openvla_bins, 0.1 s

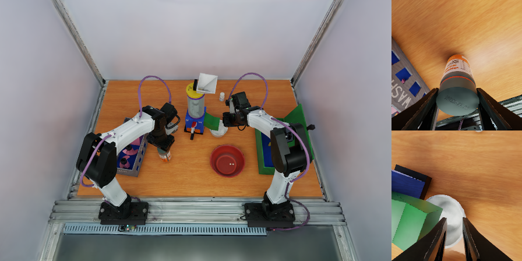R 151 -46 1051, -29 7 96, 96 -4 29, 19. L -146 73 957, 1 51 86, 87 42 -26, 49. Camera 966, -1 -51 -86

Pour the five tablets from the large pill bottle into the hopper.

127 129 122 143 116 115 167 128 123 117 127 132 130 120
